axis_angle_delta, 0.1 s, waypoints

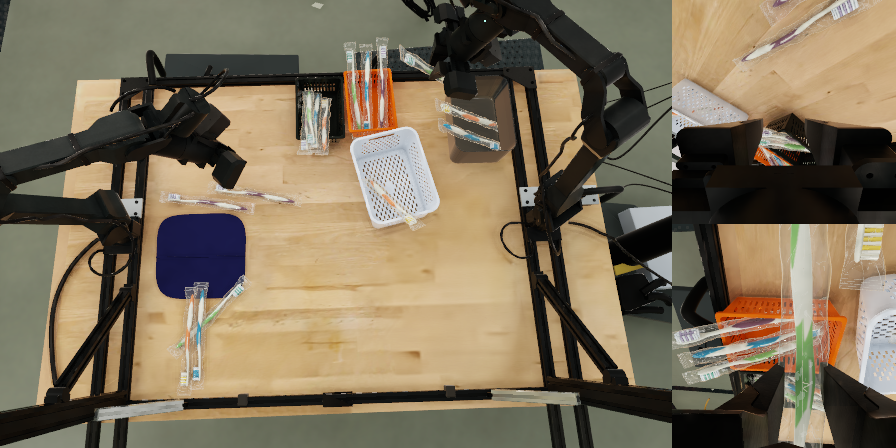R 272 -206 188, 1 40 -91, -100 -5 -3, 18. L 119 198 133, 15 -56 -81, 70 64 -32, 39. Camera -270 3 1027, 26 -1 -96, -3 -100 0

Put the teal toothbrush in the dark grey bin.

right position: 0.8 -5.1 -3.8; rotation: -0.76 0.32 -0.57 5.7; gripper: 0.0
left position: -1.8 3.4 -2.4; rotation: 0.61 -0.28 -0.74 27.5; gripper: 3.9
